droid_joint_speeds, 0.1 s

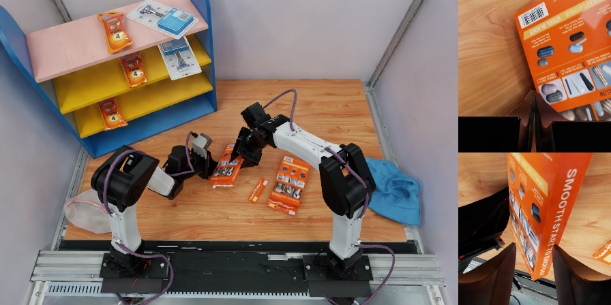R joints 34 110 84 -39 -12 56, 323 -4 94, 21 41 -89, -27 -85 -45, 41. L joints -25 110 32 54 21 -10, 350 68 19, 62 -69 -38, -62 -72 30, 0. Camera -159 0 965, 51 2 -86, 1 -100 -2

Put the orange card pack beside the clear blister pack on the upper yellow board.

[0.09, 0.22, 0.41, -0.27, 0.06, 0.06, 0.55, 0.04, 0.01, -0.02, 0.04, 0.04, -0.03, 1.00]
